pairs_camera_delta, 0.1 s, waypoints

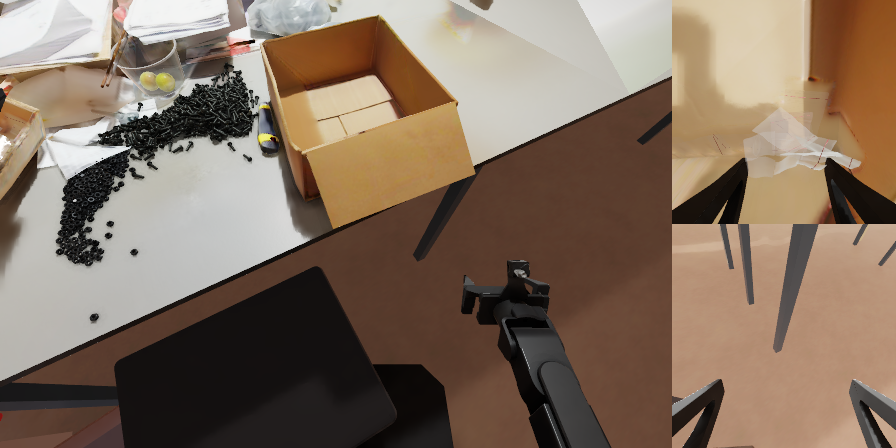R 320 116 611, 11 -44 89, 99 -4 -15, 99. L -617 -162 511, -45 39 80, 14 -86 50, 59. Base. Camera 455, -1 -50 -87

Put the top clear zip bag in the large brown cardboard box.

R: position x=-1 y=+0 z=+1 rotation rx=+0.2 ry=+0.2 rz=+0.0 | L: position x=+63 y=-33 z=-30 rotation rx=-2.8 ry=+8.7 rz=+10.2 grip=-2 | base forward=+0 left=+0 turn_left=+0.1
